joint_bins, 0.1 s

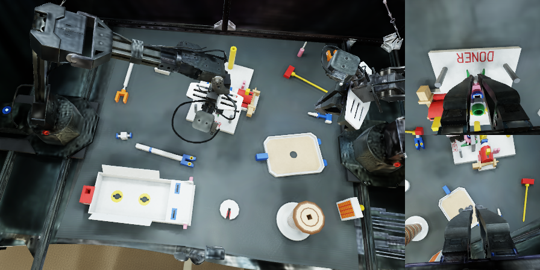R joints 0 -46 46 -12 59 25, 33 -234 211, 18 51 -84, 94 -34 0, 3. L joints 10 27 -1 0 63 112, 85 13 40, 0 0 -100, 23 97 0, 5. Camera -305 21 802, 38 2 -93, 9 -100 1

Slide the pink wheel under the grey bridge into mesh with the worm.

128 128 128 128 128 128 10 129 129 127 128 128 129 17
